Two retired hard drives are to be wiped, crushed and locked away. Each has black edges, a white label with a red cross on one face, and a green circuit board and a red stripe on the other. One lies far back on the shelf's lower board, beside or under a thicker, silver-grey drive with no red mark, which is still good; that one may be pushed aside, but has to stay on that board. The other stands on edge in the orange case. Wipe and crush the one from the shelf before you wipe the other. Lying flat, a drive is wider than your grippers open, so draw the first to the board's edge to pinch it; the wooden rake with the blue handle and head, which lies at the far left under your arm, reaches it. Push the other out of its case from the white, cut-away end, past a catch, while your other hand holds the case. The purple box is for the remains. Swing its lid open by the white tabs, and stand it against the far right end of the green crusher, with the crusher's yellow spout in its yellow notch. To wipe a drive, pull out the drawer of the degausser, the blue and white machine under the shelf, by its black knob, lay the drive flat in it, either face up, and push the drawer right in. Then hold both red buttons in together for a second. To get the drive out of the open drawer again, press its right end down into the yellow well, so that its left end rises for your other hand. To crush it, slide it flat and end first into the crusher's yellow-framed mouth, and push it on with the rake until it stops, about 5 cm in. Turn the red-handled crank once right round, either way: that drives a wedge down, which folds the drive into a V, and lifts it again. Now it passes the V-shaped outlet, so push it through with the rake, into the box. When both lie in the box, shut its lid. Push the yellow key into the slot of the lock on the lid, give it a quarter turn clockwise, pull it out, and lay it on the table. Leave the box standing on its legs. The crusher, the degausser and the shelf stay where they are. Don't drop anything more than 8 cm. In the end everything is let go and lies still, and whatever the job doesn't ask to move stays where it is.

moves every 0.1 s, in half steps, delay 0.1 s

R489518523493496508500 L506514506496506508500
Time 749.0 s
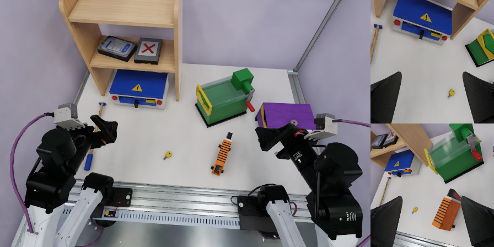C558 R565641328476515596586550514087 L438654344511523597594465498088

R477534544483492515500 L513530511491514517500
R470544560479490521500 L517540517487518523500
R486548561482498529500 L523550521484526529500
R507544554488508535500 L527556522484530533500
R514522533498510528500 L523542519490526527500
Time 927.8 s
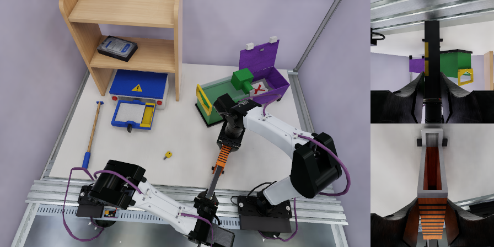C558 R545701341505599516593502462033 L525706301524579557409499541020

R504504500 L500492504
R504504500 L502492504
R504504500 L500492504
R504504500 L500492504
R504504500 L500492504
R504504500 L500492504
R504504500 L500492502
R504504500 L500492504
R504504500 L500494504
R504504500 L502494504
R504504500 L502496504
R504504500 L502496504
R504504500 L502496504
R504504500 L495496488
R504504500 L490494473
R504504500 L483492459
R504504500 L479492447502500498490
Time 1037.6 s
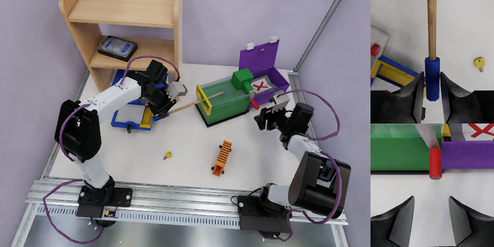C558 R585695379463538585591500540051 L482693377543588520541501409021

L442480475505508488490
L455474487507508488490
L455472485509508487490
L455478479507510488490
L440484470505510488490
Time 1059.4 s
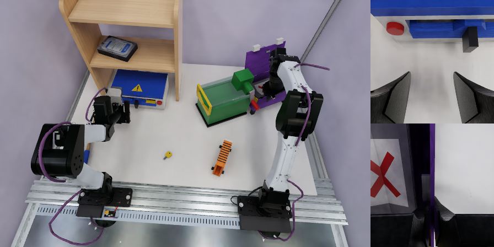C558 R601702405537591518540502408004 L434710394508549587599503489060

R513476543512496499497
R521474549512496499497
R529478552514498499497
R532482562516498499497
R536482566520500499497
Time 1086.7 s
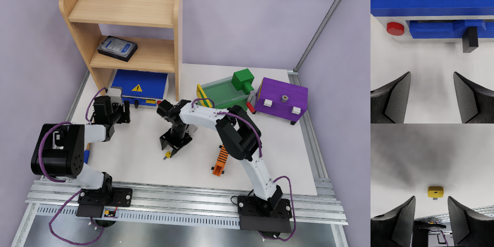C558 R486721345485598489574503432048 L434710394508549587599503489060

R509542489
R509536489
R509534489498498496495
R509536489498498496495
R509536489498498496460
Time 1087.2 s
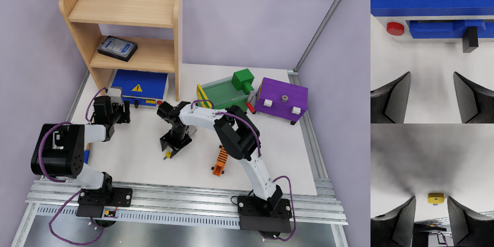C558 R486723345485598489574503432045 L434710394508549587599503489060

R511536489498500494460
R511536491498500494469
R512536493500500494478
R512536493500500494478
R512536493500500494478
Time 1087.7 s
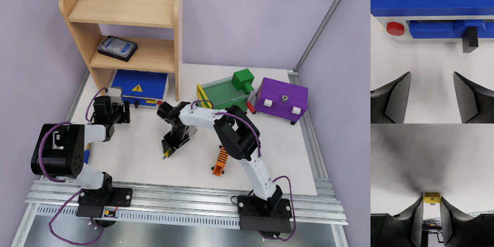C558 R486723345485598488574503433023 L434710394508549587599503489060

R512536493500500494490
R512536493500500494490
R512536493500500494490
R514536493500500494490
R512536493500500494490
R500500500500500500490
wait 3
R506454498500500498490
R512408495502500496490
R536370506512494493490
R561346516522490493490
R561374512520490495490
R577380519524486495490
R594392530528482492490
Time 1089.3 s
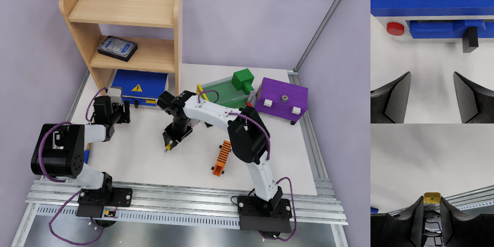C558 R489705346486599495576507435023 L434710394508549587599503489060

R613388541533480488490
R621372547539478490490
R621362547541476489490
R619362545543474489490
R619368545543472487490
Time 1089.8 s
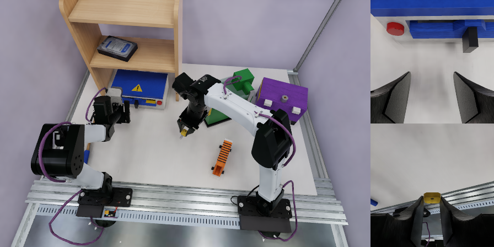C558 R505685353489599513582517445023 L434710394508549587599503489060

R623374541541472485490
R623374541541472485490
R621374541541472485490
R621374541543472485490
R621374539543472485490
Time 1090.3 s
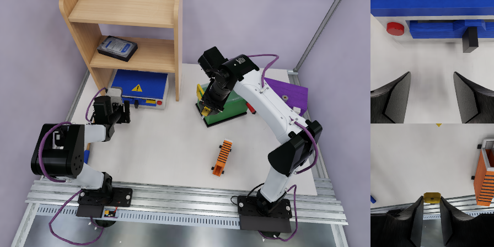C558 R524663362489593534588525461023 L434710394508549587599503489060

R625384540545470485490
R629390540547470485490
R623418539545470485490
R608438537545468487490
R587452539544468491490
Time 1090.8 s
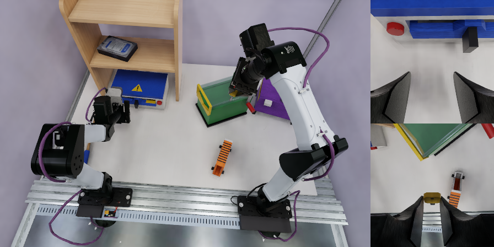C558 R547645370489584554594527477023 L434710394508549587599503489060

R579478541544468491490
R575490552546468491490
R569498554546468493490
R568498558550468493490
R566498560552468495490
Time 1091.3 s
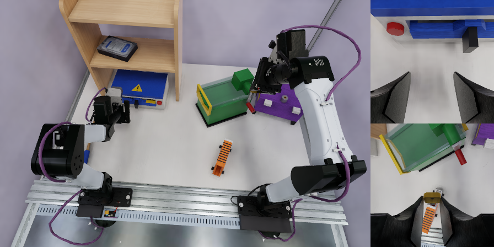C558 R565647374486575565597525492023 L434710394508549587599503489060

R568502560554468493490
R545490551546472493490
R545488551548472493490
R547490551550470493490
R563502550552470493490
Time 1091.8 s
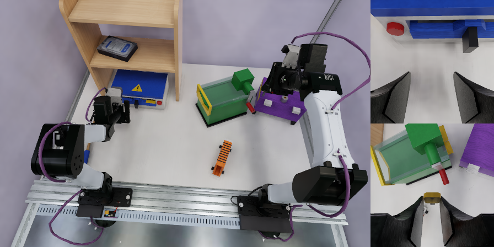C558 R577653380479563575597524507023 L434710394508549587599503489060

R555494541544478491490
R549490545546474491490
R549488545549472489490
R563504548551470489490
R556502539541478489490
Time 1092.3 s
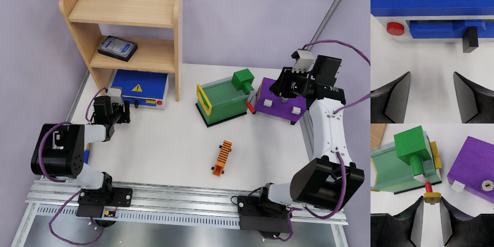C558 R589658385472550582596521519023 L434710394508549587599503489060

R553502543543476489490
R551506545543472489490
R565518544547470489490
R556514535537478490490
R554514533539476488490
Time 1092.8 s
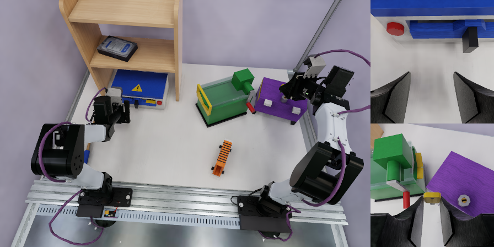C558 R602664391466536587594516530023 L434710394508549587599503489060

R544506529541474487490
R548508529541474487490
R551520523535480490490
R535510516529484490490
R515506509525484488490
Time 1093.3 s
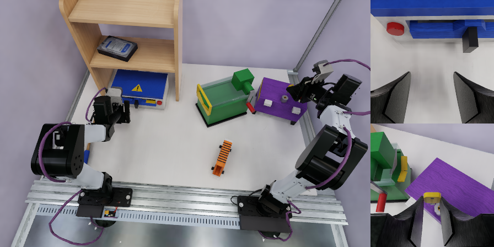C558 R612670397460524588592509539023 L434710394508549587599503489060

R504506504521488489490
R504514500517490491490
R506522498512492493490
R508524500510494495490
R510522497510494495490
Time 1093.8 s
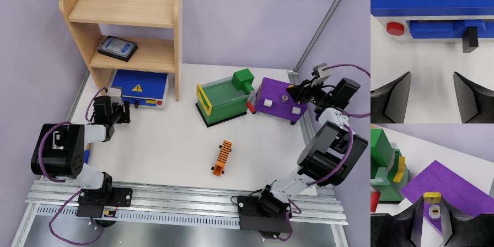C558 R612672398457519588590505543023 L434710394508549587599503489060

R508522498510496495490
R508522496510496495490
R508514496508496496490
R506508496508496496490
R506504496508496496490
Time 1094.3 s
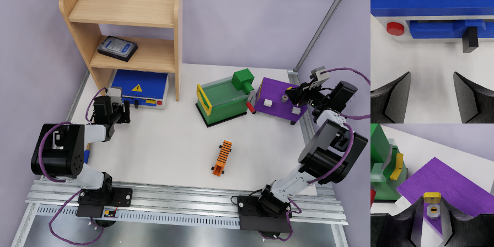C558 R613676398456519588590504544023 L434710394508549587599503489060

R506502496508496496490
R506502496508496496490
R506504494506496496490
R506504496506496496490
R502504496
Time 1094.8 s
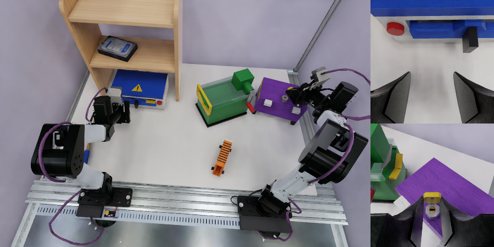C558 R613676398456517588590502544023 L434710394508549587599503489060

hold
hold
hold
hold
hold
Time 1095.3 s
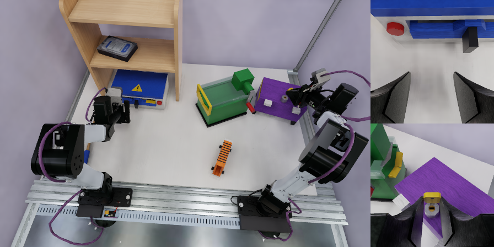C558 R613676398455516588589500546023 L434710394508549587599503489060

hold
R502506500496502502490
R502512500494502500490
R502514500494502500490
R502518498492502500490
R502522498490502503490
R500524500490502503490
R502524500492502502490
R502520502494502502490
